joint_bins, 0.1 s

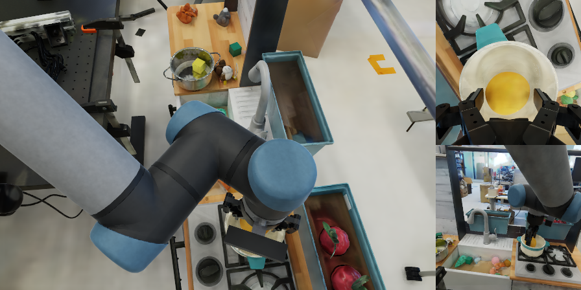R joints -220 -34 74 -131 -88 72, 671 -368 91, 3 3 -100, -93 36 -2, 69. Camera 580 -488 669, 3 46 -89, 100 -5 1

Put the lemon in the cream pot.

128 127 128 129 128 128 206
